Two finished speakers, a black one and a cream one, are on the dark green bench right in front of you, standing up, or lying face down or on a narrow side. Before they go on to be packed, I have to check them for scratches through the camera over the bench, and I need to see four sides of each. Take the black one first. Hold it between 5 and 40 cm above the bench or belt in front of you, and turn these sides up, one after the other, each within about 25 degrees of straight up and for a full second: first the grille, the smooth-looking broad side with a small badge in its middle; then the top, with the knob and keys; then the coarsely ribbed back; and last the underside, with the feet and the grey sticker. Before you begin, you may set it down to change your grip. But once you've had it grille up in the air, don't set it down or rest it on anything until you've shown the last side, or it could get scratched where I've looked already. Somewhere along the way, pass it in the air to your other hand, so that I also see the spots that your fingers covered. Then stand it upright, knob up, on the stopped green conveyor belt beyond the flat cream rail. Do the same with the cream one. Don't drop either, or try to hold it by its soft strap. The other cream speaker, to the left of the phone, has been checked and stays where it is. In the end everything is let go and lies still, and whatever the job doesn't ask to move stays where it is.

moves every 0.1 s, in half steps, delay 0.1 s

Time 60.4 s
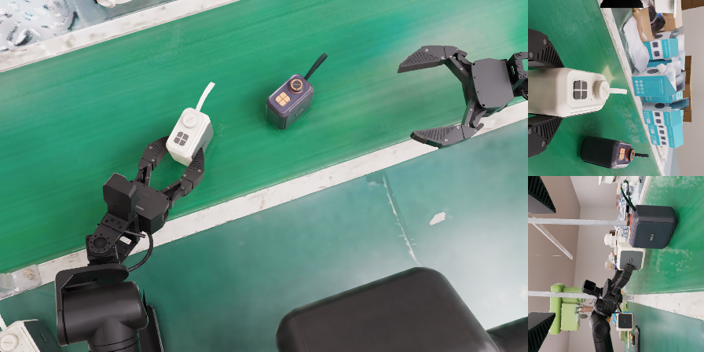C576 R551695328401510487514504401108e648645277 L465731322540539583590500457054e454707184

L502512501
hold
L499496502
L499496502
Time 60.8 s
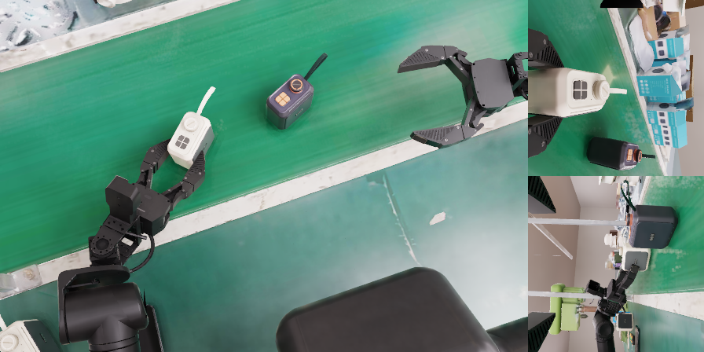C576 R551695328401510487514504401108e648645277 L466733322540539583590499457054e453707184

L499496502
hold
hold
L499504502
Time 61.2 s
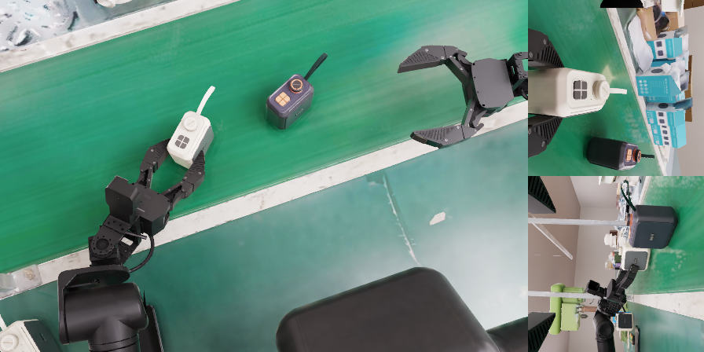C576 R551695328401510487514504401108e648645277 L466732322540539583590500457054e453707184

L499510502
L500512500
L500512500
L500514500
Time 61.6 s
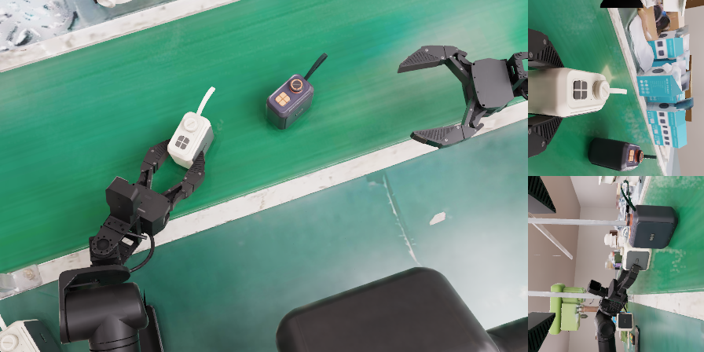C576 R551695328401510487514504401108e648645277 L466734322540538583590500456054e453707184

L500516500e488496498
L501522498e486496497
L500500500500500500490
hold
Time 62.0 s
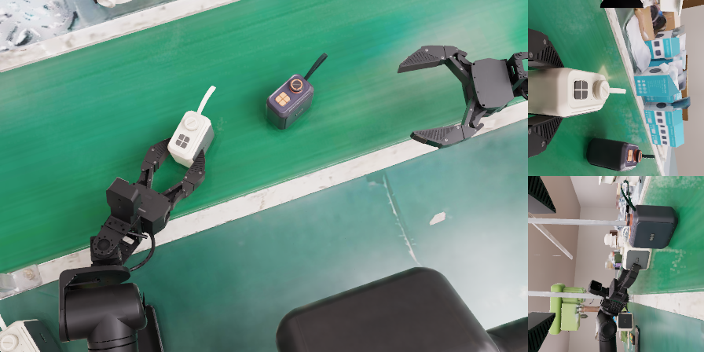C576 R551695328401510487514504401108e648645277 L466734323540536584590500456054e452707184

hold
hold
hold
L500502500500500500540
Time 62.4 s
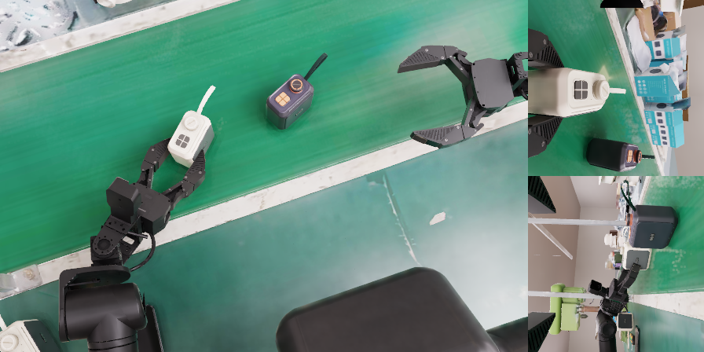C576 R551695328401510487514504401108e648645277 L466734323540537584590500457054e452707184

L500502500500500500540
L499502497500500500540
L499502497500500500533
L497494494500500500520
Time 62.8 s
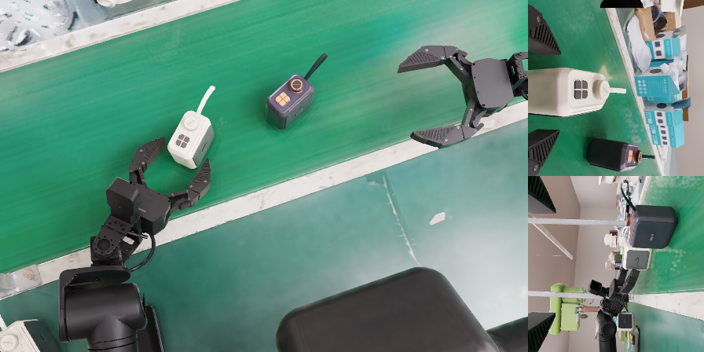C576 R551695328401510487514504401108e648645277 L466734322540537584590500457093e451706184

L494486487500500500511
L486472472
L480462459
L477456455
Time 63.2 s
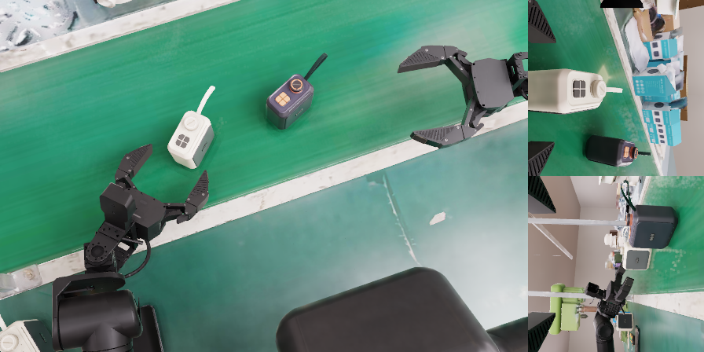C576 R551695328401510487514504401108e648645277 L464728317541536584590500456108e451705179

L477456455
L482466467
L488478477e488486477
L495490488
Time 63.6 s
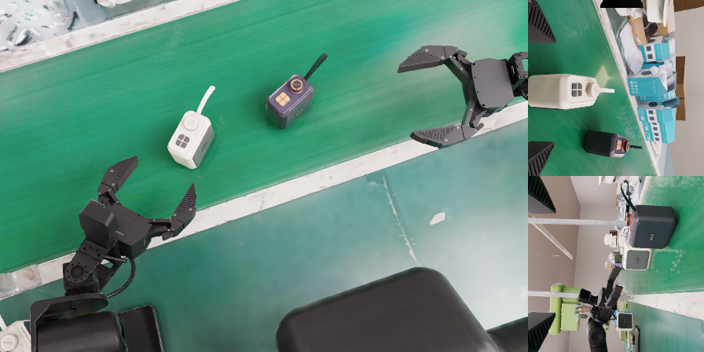C576 R551695328401510487514504401108e648645277 L460721310541536584590500456108e449702173

L496500495
hold
hold
hold
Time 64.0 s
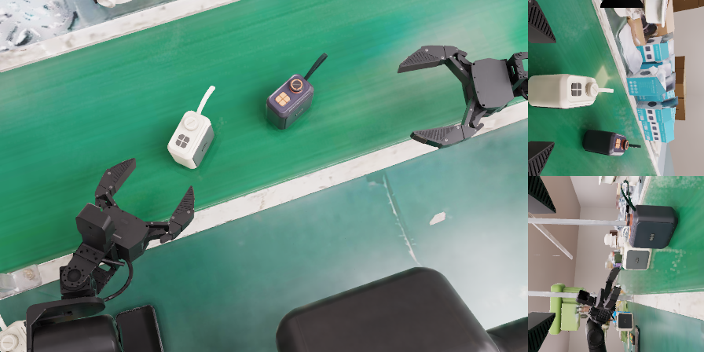C576 R551695328401510487514504401108e648645277 L460721310540536584590500457108e448701172

hold
hold
hold
hold
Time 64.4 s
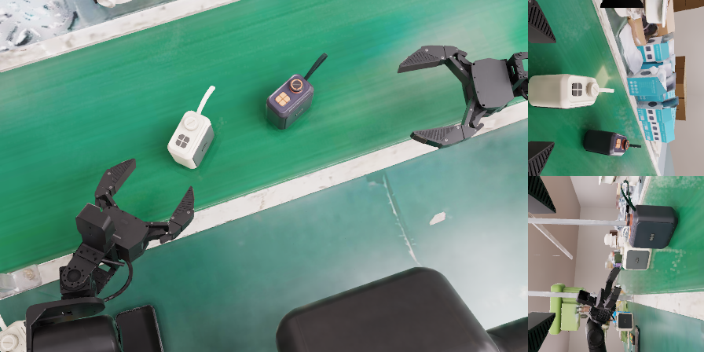C576 R551695328401510487514504401108e648645277 L460721310540537584590500457108e448701172

hold
hold
hold
hold
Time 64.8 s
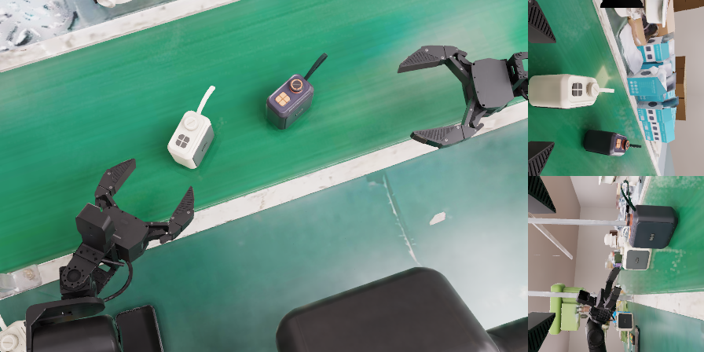C576 R551695328401510487514504401108e648645277 L460721310540537584590500457108e448701172

hold
hold
hold
hold
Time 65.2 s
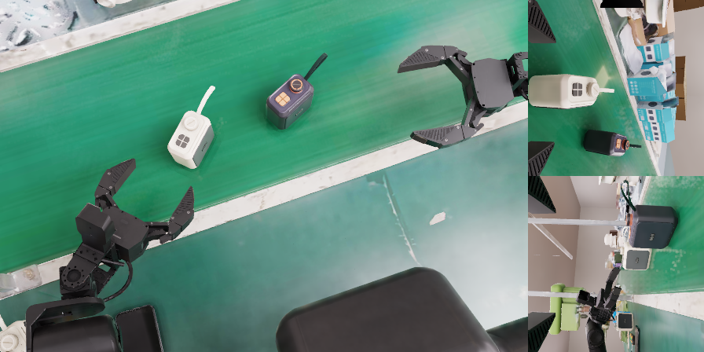C576 R551695328401510487514504401108e648645277 L460721310540537584590500457108e448701172

done
